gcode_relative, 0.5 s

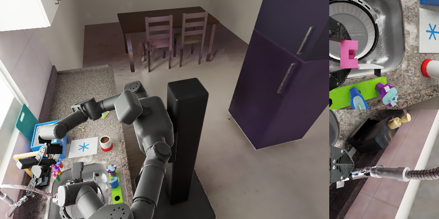R 635 96 183, 59 44 -68, 60 -80 0, 0. L 362 116 132, -5 -50 -86, -100 9 0, 47. Camera 96 690 1164, -19 -70 -69, -96 26 0

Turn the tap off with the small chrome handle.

T1 G91 G1 X13.8 Y-14.0 Z0.3 A0.0 B0.1 C0.1 S0.0
T2 G91 G1 X0.0 Y0.0 Z0.0 A0.0 B0.0 C0.0 S1.2
